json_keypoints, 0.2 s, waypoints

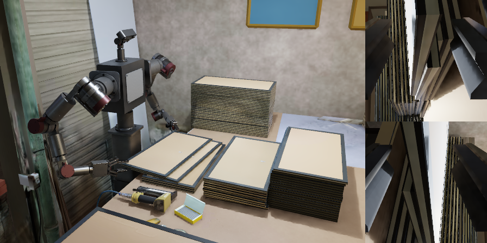R 63 -223 56, 60 79 -16, 10 12 99, 39. L 159 356 54, 63 -77 -12, -8 10 -99, 39. Camera 935 -1678 932, -32 88 -34, 94 34 0
{"right": {"points": [-8.8, -317.7, 75.0, 60.0, -227.0, 27.1, 66.0, -219.9, 85.3]}, "left": {"points": [83.6, 447.9, 68.6, 157.1, 359.0, 24.4, 161.6, 353.1, 82.8]}}

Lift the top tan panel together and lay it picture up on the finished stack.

{"right": {"points": [-6.7, -314.5, 73.6, 62.3, -223.6, 26.6, 68.2, -216.8, 83.6]}, "left": {"points": [85.7, 445.0, 67.3, 159.2, 355.9, 24.0, 163.8, 350.5, 81.2]}}
